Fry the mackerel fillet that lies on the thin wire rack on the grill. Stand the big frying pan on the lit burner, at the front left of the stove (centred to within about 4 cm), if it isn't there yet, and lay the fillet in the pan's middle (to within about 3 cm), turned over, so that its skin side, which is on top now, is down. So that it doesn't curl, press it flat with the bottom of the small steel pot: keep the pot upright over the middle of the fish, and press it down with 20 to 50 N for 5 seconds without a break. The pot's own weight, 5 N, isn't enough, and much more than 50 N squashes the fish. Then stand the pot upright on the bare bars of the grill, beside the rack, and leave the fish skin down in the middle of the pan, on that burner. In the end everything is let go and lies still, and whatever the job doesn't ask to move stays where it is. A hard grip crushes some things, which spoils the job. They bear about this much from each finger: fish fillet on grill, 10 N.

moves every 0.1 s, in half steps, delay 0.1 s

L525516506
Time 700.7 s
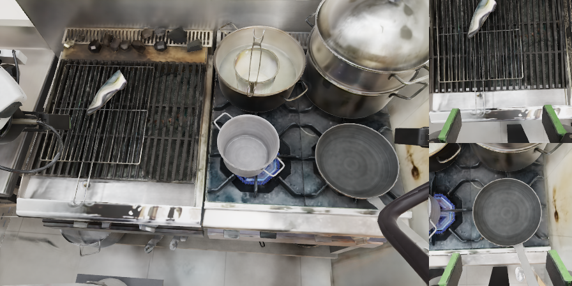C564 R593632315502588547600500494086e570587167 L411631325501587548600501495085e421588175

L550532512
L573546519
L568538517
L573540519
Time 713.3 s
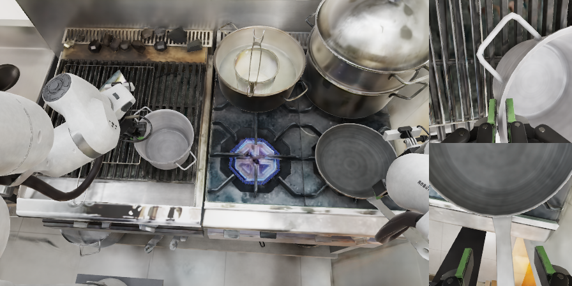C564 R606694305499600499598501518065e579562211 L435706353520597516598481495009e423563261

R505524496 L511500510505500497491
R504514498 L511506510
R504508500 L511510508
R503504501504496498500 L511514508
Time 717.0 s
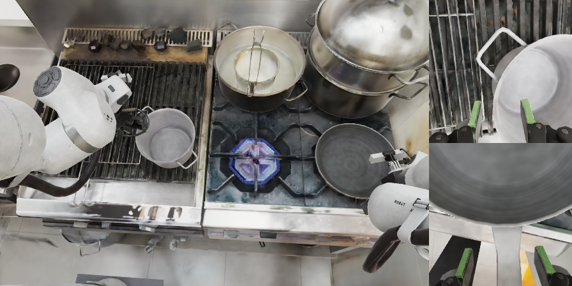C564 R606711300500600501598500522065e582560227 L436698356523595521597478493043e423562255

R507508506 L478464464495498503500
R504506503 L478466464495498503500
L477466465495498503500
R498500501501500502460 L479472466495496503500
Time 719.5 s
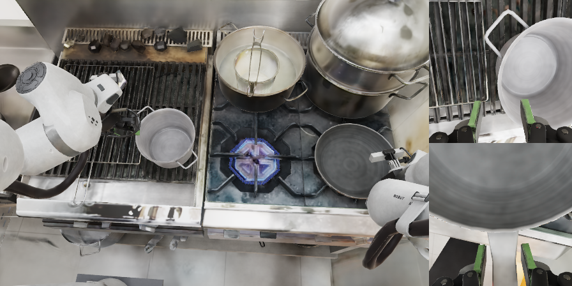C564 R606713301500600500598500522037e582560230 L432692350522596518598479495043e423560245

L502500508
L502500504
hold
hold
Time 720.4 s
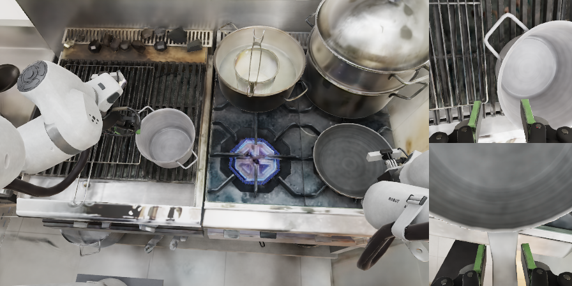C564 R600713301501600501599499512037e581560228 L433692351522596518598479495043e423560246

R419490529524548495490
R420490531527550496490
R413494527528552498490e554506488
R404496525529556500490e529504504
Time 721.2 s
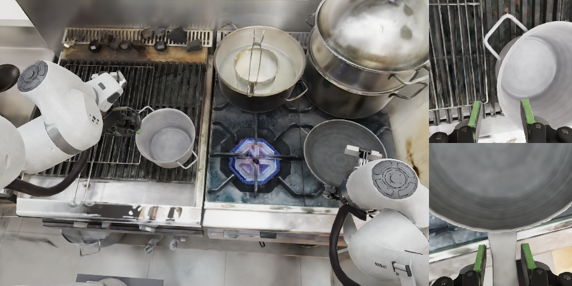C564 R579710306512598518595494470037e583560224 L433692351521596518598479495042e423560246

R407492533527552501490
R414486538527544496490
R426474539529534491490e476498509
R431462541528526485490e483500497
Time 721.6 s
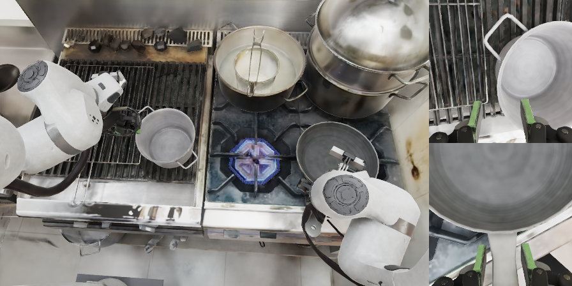C564 R564707309520594529584498446037e576560225 L433692351521596518598479495042e423560246

R427454541530520484490
R419446540531514481490
R408456530523504487490
R401466524516494492490
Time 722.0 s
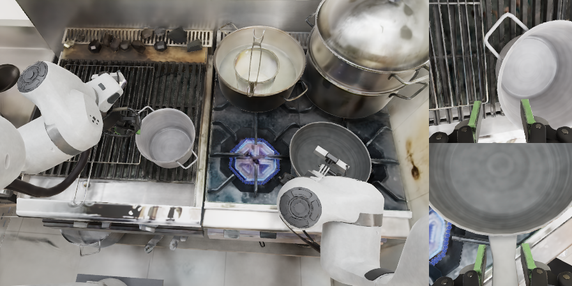C564 R555704311530588537579499439037e574560224 L433692351521596518598479495042e423560246

R395472521509488496490
R392480515505484497490
R391486512503484496490
R387492509500482496490
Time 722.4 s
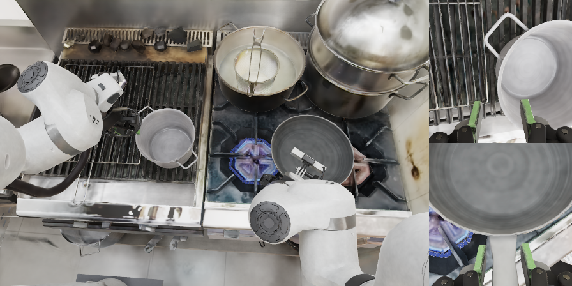C564 R540700312528585545583502445037e571560223 L433692351521596518598479495042e423560246

R415496511498488496490
R410498511498488496490
R408498510498488496490
R393498508500486496490
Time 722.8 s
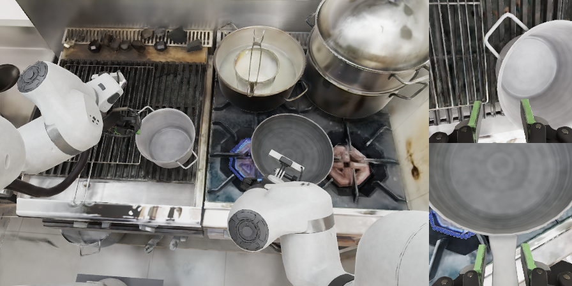C564 R530700311525585546587501451037e569560226 L433692351521596518598479495042e423560246

R411496509498488496490
R406502507498488496490
R408506506498488496490
R421506506498490496490
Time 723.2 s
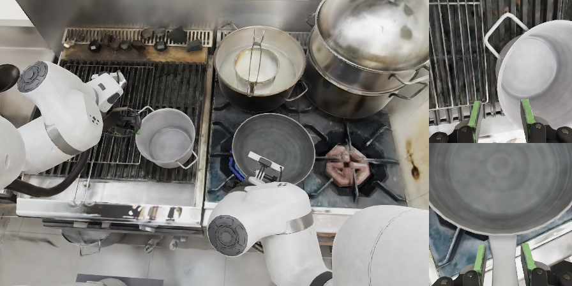C564 R519700310522585548590501457037e566560230 L433692351521596518598479495042e423560246

R437520507498492496490
R456532510
R472540511
R480542514
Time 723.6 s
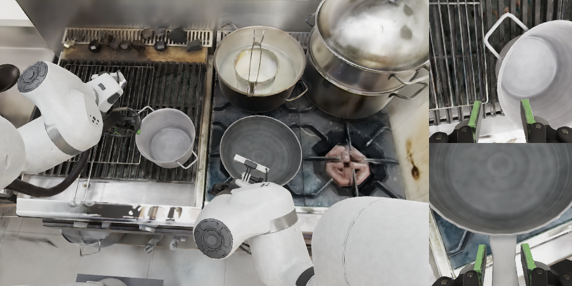C564 R512704309520586548592501460037e562561235 L433692351521596518598479495042e423560246

R481536516
R482524517
R481518520
R483516521
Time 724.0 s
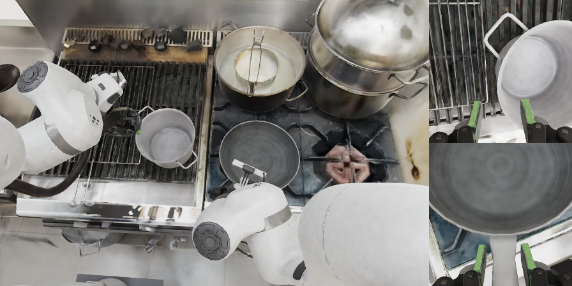C564 R512708309520586547592500460037e560562240 L433692351522596518598479495042e423560246

R484518518
R485524516
R485528511
R485526509
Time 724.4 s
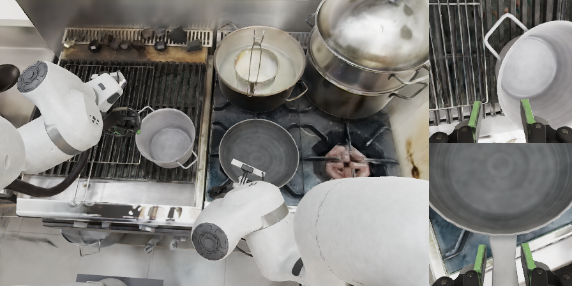C564 R512709310521585549592500460037e558562242 L433692351522596518598479495042e423560246

R486524507
R485522505
R486522502
R486520502
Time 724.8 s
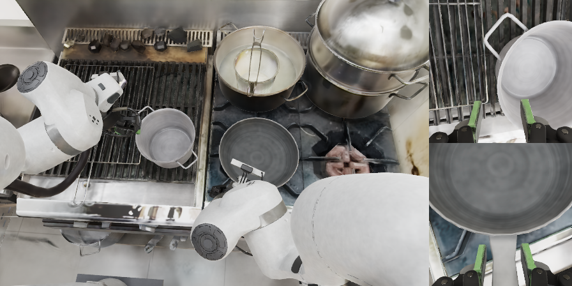C564 R512710311521584550592500460037e558563243 L433692351521596518598479495042e423560246

R486520502
R485520501
R487518500
R489516496
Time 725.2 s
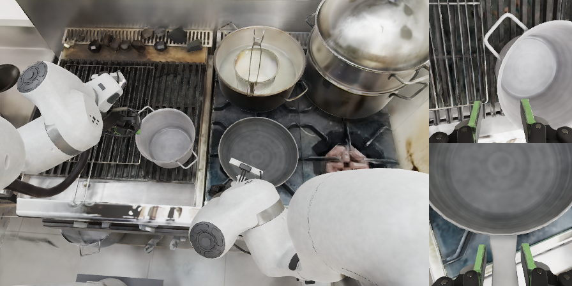C564 R511711312522584550592500460037e557563245 L433692351521596518598479495042e423560246

R493510494
R497508493
R499508489
R499508489
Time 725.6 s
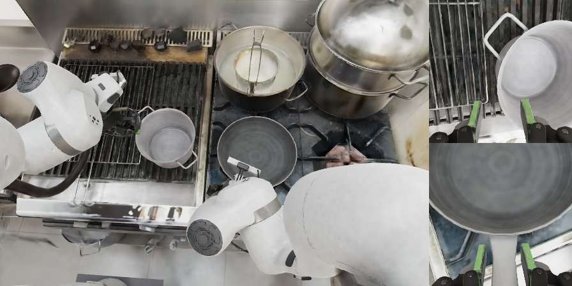C564 R510711313522584549592500461037e556564246 L433692351521596518598479495042e423560246

R499508489
R499508489
R499508489
R499508489
R500508491
R500508491
R500506491
R500506491
R501506493
R502504495
R502502495
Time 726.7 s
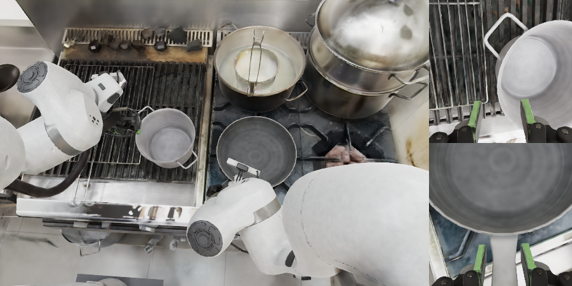C564 R510712312521585549592499461037e556564247 L433692351521596518598479495042e423560246

R502502495
R502502495498502501537 L492500515499486498500
R502502495498502501537 L484500527496470497500
R502502495498502501537 L477502540496456495500
R510498502502502499529 L468504550494448496500
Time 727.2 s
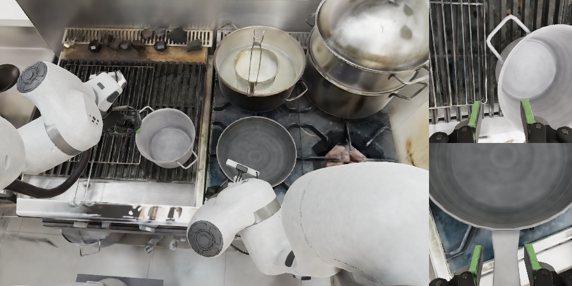C564 R508713310520586547592500462053e556564247 L432691352521596520597478504042e423560246

R512490507504502498521 L464506559491446495500
R511486510505502497512 L461512563489444496500
R511458519503500496500 L463516562490448498500
R513430527 L465518561490454498500
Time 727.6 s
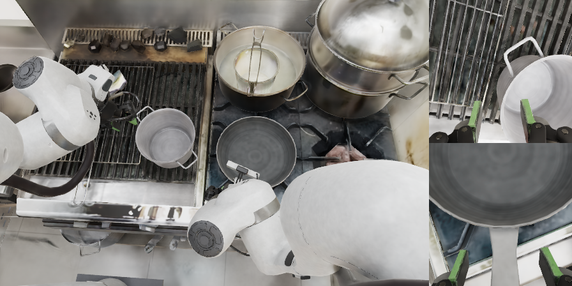C564 R509714310520586547592500461073e556564247 L429690356519596522593475527042e423561248

R514410533501498497500 L468518555493460499500
R507408548489488501500 L467518557491456500500
R501416559478480504500 L465516561490452498500
R495428569466474507500 L462516564490448498500
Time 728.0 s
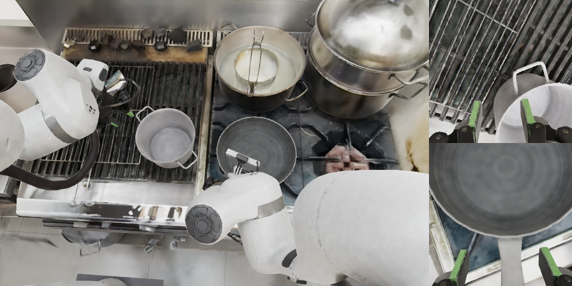C564 R508705315519588544592499461073e559562242 L426691362517596523584474547042e422561253

R486438579460470510500 L459516568490446498500
R479444583459468511500 L456518567490446498500
R473450583459466511500 L456520567490446498500
R469456581459464512500 L456520567489444496500
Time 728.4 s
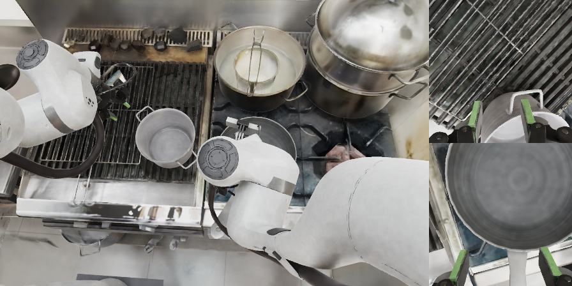C564 R507694326508596526597499474073e563562241 L422690369513596523567474570042e421563258

R469462574459466511500 L456520567489444496500
R467468566463468515500 L457520564489444496500
R466470560467472520500 L459522563488446497500
R467472547476478529500 L460524561488446497500
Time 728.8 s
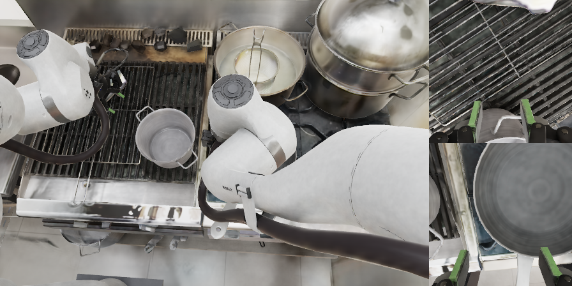C564 R503688336497599510599504487073e562562245 L418691376509597524544474586042e420564264

R470472534481482535500 L463526562488446497500
R473472522489486543500 L464528559488446497500
R475468512495488546500 L464530559488446497500
R476466509500490551500 L464532559486446498527
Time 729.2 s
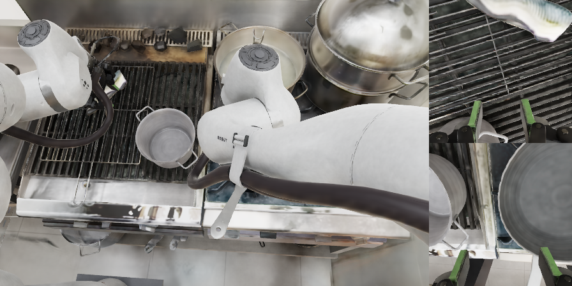C564 R498685340477597502597523491073e562563248 L414692382507597522519477595042e419567269

R477462508505492553500 L461534558486446498527
R480460505508494554500 L461538558487446500524
R485460501509496553500 L460540556487446500515
R485458501509496551500 L462544555487446500505
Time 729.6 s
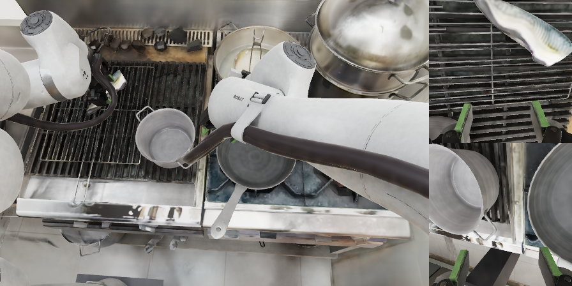C564 R494681342451587502587549492073e563563248 L411694388505598520492481598070e419570275

R486458498509496551500 L461546554487446500500
R482454495508494554500 L459550555487446500500
R480452494507494557500 L459552555487444501500
R480452494507494557500 L460552552487444500500
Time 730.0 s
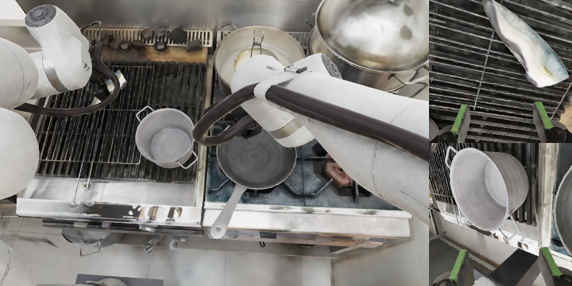C564 R491677342431572504571570493073e565563247 L408698393504599517466486593069e419574282

R479450497509496556500 L460554552487444500500
R478452499509496556500 L462554551487446500500
R477454502509496557500 L463554553488444499500
R478458504509496557500 L465554552488444499500
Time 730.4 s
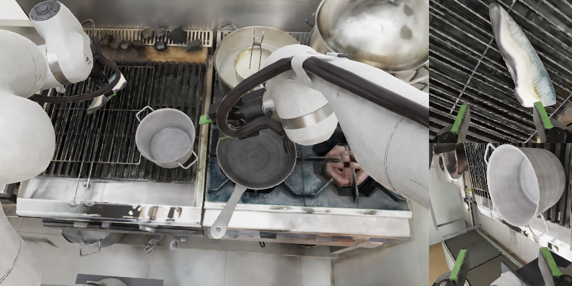C564 R489670342414551505550586495073e566563249 L404702398502599513442490581069e420579289

R479462508509498556500 L467554551488446499500
R485472509507498543500 L470546540491460500500
R486474509507498539500 L471544538491464500500
R486474509507498534500 L471542533491466500500
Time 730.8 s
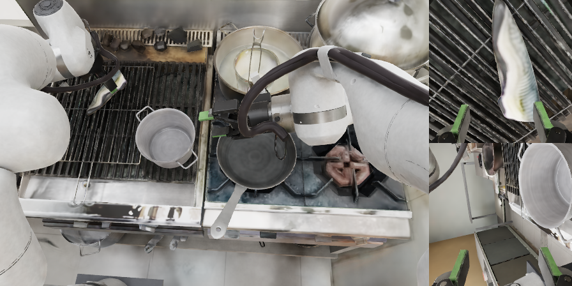C564 R486667342405531505530595496073e566564254 L402706403501599511426494567069e421584294

R485472509507500534500 L472540531491468500500
R487474510507500530500 L473538528491472500500
R488472512508500532500 L477534522492480502500
R488470512507500534500 L481530516493488503500
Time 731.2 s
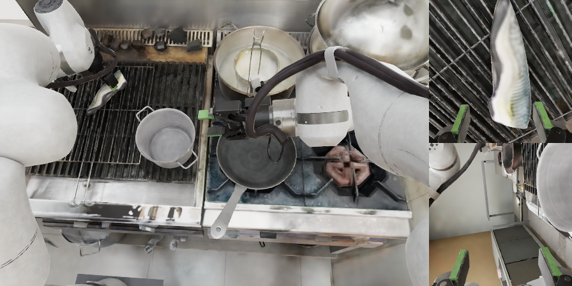C564 R485665342402518505518598496073e566566258 L400708406502600509418497557069e421587297

R489470514508500536500 L482526513493492503500
R492474515508500532500 L485524509495494503500
R494480516507502523500 L484524508495494503500
R494484516508502516500 L483524506495496504500
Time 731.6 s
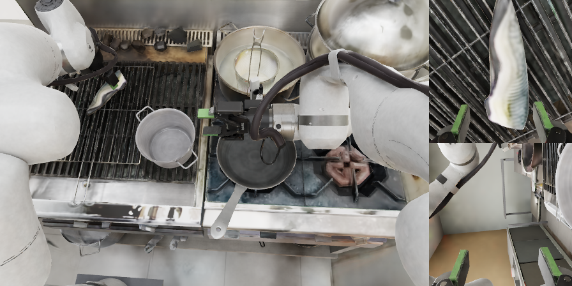C564 R483663341400506505506600497073e566567261 L400708406502600508417497556069e421588298

R496482515508502512500 L483522506495496504500
R497482512507500510500 L489518505
R497482512506500508500 L494510505
R497482512506500508500
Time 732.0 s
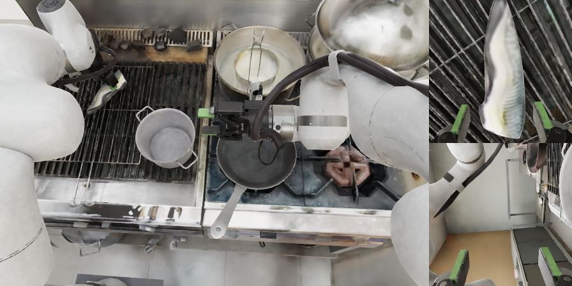C564 R483662342400503505503600498073e565568263 L398712407501600506416497554069e421590300

R499488512505500506500 L497496499
R499494507 L498494496
L497494495
L499496494
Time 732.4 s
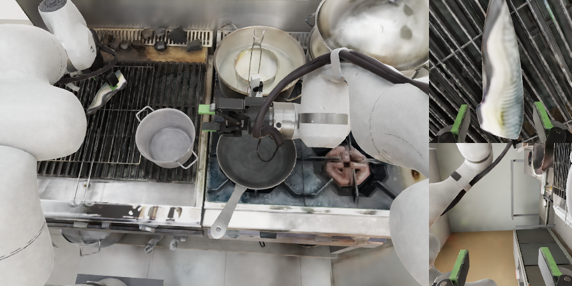C564 R483660344400500506500600500073e566569264 L398712408500600506416497554069e421591301

L499496494
L499496494
L502496495
L502496495
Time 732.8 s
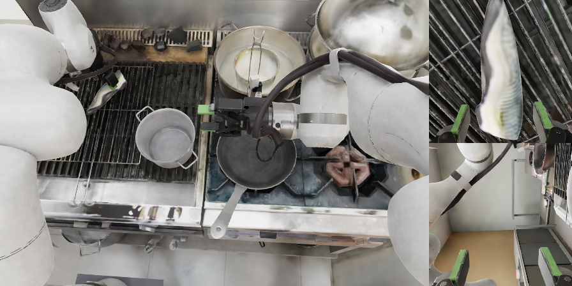C564 R483661343400500505500600500073e565569264 L398712408500600506416497554069e421591301

L502496495
L501512493
L501526493
L501536493
L502534495
L501536502
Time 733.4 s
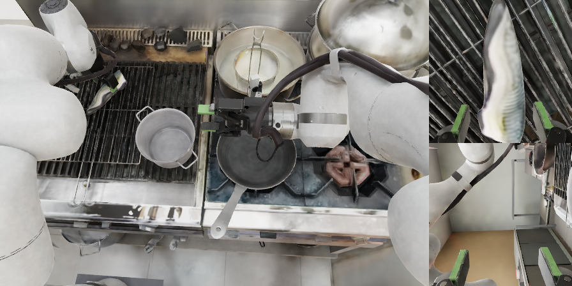C564 R483661344400500506500600500073e565569264 L398714406500600505416497554069e421592301

L502538508
L501538513
L501536513
L502534514
